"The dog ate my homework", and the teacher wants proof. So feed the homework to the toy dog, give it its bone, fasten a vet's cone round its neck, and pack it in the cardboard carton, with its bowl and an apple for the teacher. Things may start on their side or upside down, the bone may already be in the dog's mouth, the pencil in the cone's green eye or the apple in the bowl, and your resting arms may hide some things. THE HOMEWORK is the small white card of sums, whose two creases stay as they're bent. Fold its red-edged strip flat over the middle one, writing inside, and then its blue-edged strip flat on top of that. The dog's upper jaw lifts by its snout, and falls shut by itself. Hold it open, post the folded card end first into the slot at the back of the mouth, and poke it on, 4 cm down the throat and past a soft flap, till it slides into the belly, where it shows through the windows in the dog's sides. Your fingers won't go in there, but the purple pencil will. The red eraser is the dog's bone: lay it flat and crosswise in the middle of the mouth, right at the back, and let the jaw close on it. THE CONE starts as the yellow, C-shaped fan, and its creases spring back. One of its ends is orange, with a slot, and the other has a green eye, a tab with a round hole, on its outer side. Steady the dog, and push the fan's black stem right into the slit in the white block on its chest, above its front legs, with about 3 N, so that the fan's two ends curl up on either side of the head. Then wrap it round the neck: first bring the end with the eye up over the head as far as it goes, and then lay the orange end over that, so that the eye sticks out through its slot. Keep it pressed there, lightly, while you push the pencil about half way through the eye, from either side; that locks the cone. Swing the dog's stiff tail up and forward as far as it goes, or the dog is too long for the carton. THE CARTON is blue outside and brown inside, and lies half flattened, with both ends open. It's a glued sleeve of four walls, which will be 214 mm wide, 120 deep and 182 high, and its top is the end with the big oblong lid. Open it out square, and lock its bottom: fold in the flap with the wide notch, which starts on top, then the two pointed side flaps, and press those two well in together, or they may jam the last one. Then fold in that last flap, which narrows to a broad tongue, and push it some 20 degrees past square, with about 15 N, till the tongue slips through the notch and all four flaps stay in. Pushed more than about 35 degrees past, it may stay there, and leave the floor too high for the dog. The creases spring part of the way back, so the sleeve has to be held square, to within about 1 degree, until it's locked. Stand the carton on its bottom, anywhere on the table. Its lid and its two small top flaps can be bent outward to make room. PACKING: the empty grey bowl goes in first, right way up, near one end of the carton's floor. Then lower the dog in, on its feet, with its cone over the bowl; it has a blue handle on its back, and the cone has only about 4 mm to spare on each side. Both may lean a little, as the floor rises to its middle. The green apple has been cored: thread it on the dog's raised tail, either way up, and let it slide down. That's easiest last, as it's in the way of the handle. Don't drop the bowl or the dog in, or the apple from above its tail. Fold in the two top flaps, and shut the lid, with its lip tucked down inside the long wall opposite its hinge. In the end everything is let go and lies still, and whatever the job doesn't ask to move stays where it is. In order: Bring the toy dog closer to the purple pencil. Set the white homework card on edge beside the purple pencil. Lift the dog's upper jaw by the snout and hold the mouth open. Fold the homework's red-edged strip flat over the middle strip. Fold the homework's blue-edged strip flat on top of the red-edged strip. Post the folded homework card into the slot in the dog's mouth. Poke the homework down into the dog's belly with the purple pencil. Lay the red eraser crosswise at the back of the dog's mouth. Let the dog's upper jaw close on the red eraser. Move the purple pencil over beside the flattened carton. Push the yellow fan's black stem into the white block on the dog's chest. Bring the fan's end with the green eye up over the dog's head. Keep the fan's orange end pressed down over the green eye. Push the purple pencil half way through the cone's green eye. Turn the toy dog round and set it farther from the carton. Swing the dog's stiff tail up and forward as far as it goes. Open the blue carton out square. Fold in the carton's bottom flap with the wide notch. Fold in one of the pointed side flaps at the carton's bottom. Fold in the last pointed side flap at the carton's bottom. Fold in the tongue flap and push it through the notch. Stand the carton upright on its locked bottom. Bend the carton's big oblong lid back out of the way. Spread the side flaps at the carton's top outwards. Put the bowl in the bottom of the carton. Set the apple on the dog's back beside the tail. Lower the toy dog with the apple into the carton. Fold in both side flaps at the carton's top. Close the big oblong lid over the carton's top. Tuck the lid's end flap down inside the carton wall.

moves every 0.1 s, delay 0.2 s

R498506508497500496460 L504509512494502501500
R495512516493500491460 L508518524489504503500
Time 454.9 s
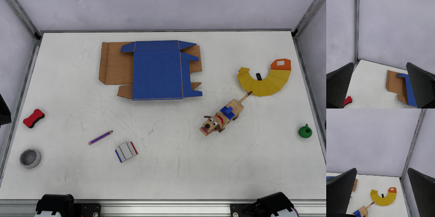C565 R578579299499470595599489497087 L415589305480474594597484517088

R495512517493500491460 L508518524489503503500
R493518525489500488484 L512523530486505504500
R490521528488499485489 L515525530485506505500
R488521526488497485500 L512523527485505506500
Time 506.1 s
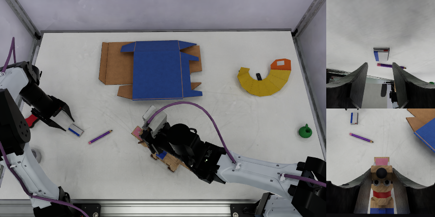C565 R483683317424533555559500581032 L410712334524595481558502581041

L501495501
L501495502
L500495502
L500495502
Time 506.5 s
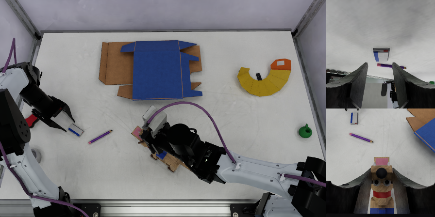C565 R483683317424533555559500581032 L411712334525595481558501581041

L500495501
L500495501
L500501502
L500505503502499500500
L500509503
L500510503
L499510503
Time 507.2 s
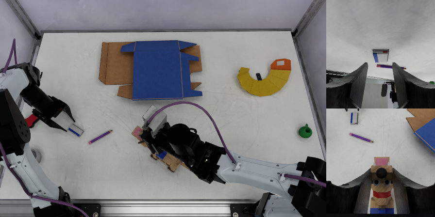C565 R483683317424533555559500581032 L411713334525595482558500581041

L499511503
L499513502
L500514500
L500513499
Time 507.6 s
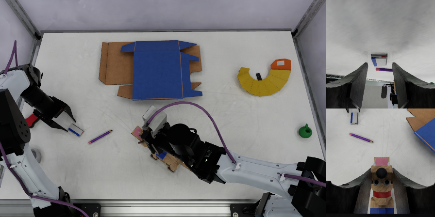C565 R483683317424533555559500581032 L411714335525596484558499581041

L500511499
L500510499497499500500
L500509499497499499500
L500509498497498499500
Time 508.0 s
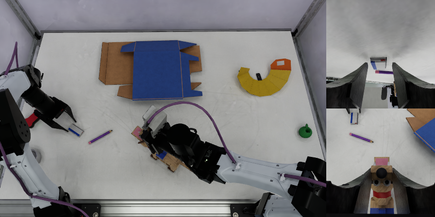C565 R483683317424533555559500581032 L411716335524596485558498581041

L500508498497499499500
L500507499
L500507498
L501507498
L501507499
L500507498
L500507498
L501507498497499500492
L500507499497499500492
L500507499497499500484
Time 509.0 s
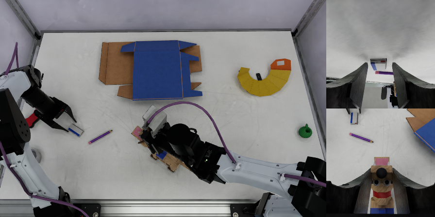C565 R483683317424533555559500581032 L411716335525596485558498581041

L500507498497499500484
L500507498497499500484
L500507499497499500485
L500507499497499500486
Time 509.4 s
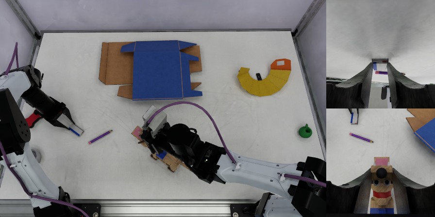C565 R483683317424533555559500581032 L411716335525596485558498581024

L501507498497499500492
L500507499497499500492
L500507498497499500492
L500507499
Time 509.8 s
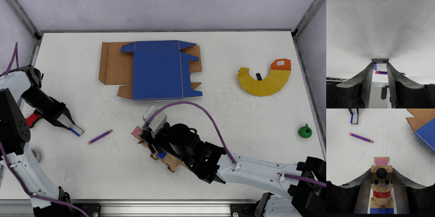C565 R483683317424533555559500581032 L411716335525596485558498581023

L500507499
L501507499
L501507499
L500507499
L500507498
L501507499
L500507499
L500507499
L500507499
L501507498
L501507498
L500507499
L500507498
L500507498
L500507498
L500507498
L500507499
L501494498
L502482498
L507474497499499501490
L512466497500499503490
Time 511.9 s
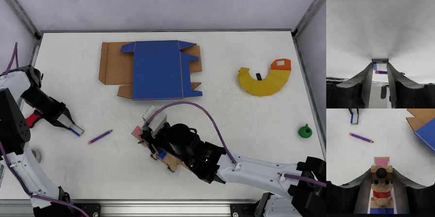C565 R483683317424533555559500581032 L411716335525595484558498582023

L525459497503500506490
L537451496507500508490
L544450494508501510490
L545456489506499509490
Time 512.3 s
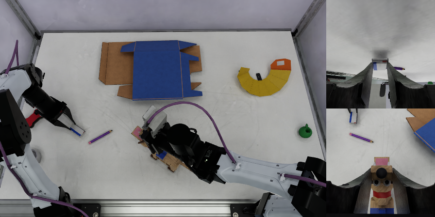C565 R483683317424533555559500581032 L414711334524596483558500582023

L540464488505497509490
L538471487504496510490
L537473486504496510490
L537472488505496511490
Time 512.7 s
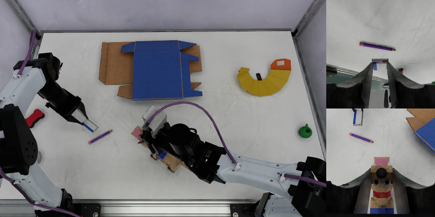C565 R483683317424533555559500581032 L429700333517598490561497579023

L539472488506496510490
L538474488506496511490
L536475490507495511490
L536475492508495511490
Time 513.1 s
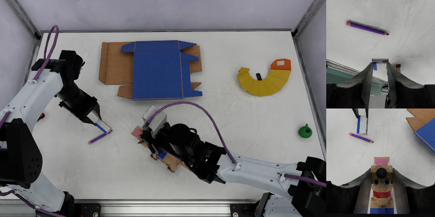C565 R483683317424533555559500581032 L443694330509599494562499578023

L536473495510495510490
L528474500510495508490
L525476501510495507490
L520479501509495507490
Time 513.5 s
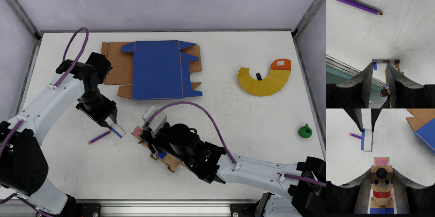C565 R483683317424533555559500581032 L456691326500600496563503577023

L517482501508495505490
L518488498507497503490
L519493496505497500490
L522496494504498498490
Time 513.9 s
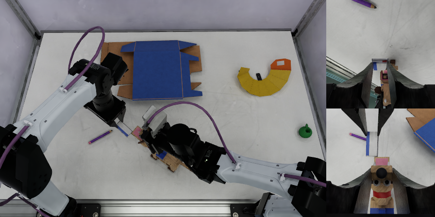C565 R483683317424533555559500581032 L460688326490599503561504579023

L523497493503499497490
L523497492501500495490
L524498490500500494490
L526500489499501493490
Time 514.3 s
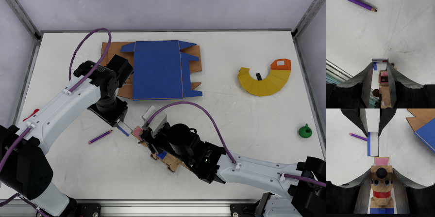C565 R483683317424533555559500581032 L460688327484599506559504581023

L528502487499501492490
L529504486499501492490
L529504486498502491490
L529504486498502490490
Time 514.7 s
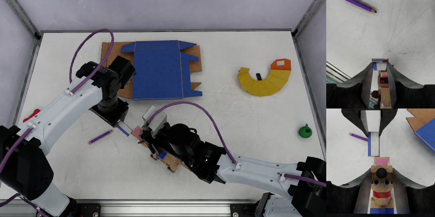C565 R483683317424533555559500581032 L461688327482598508558504581023

L529504486497503490490
L529503486497503490490
L528501487496503490490
L528501487496503490490
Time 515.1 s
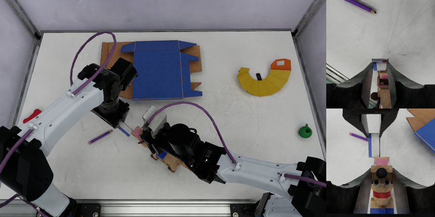C565 R483683317424533555559500581032 L461689327481598509558504582023

L528501487496503490490
L528501487496503490490
L528501487496503490490
L521500491496503490490
L515499496496503490490
L509498501496503490490
L503497505497502490490
L504494506498503491490
L503491508500503493490
L506485507502503496490
